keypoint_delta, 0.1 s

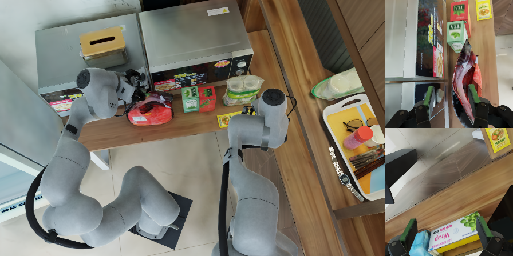R 302 1238 407, 16 99 -6, 32 1 95, 86. L -201 1258 634, 49 81 32, 23 23 -95, 52. Camera 1589, 0 94 34, 100 0 0

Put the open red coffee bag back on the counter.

R500500500501500504499500496 L515473473499500504499503496
